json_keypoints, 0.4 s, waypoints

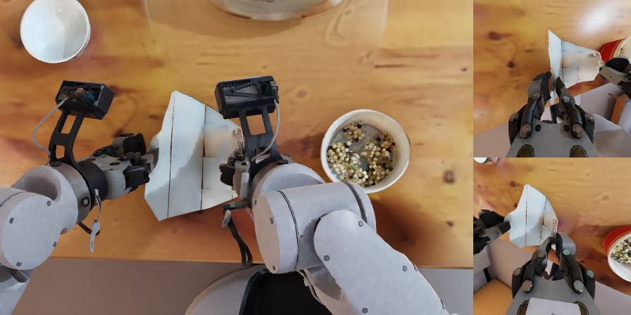R 345 96 111, 32 40 -86, 20 -92 -35, 8. L 342 228 111, 35 -37 -86, -12 -93 35, 8. Camera 303 3 874, 5 13 -99, 3 -99 -13
{"right": {"points": [306.8, 48.6, 214.7, 342.6, 108.8, 116.2, 348.2, 83.3, 106.6]}, "left": {"points": [300.3, 271.6, 214.4, 340.7, 214.8, 115.8, 343.9, 240.7, 106.1]}}

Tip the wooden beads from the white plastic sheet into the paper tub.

{"right": {"points": [308.7, 56.9, 167.9, 344.4, 99.1, 60.9, 347.5, 79.9, 56.2]}, "left": {"points": [300.9, 279.3, 167.9, 341.4, 241.9, 60.8, 342.4, 261.3, 56.3]}}
